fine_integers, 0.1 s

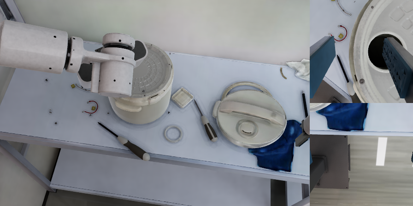R 417 -412 211, 3 2 -100, 3 -100 -2, 94. L 525 144 216, 32 25 -91, 62 -79 0, 46. Camera 65 -57 983, 46 7 -88, 16 -99 0
41735,-41168,21143,-31184,-409,-451,9400,52479,14435,21592,-27853,-9601,-5900,4550

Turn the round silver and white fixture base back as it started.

41824,-41028,21325,-31188,-420,-461,9400,52492,14437,21100,-27857,-9615,-5884,4533
